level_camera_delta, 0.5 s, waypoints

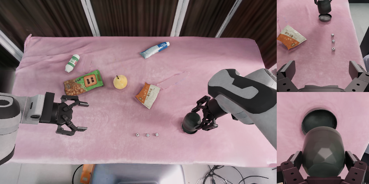R 239 745 177, -46 87 -18, 0 -20 -98, 67. L -212 650 165, 82 57 3, 3 0 -100, 84. Camera 851, -1 93 38, 100 1 0

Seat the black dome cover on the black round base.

R510538499496495497488 L505492497499499500501
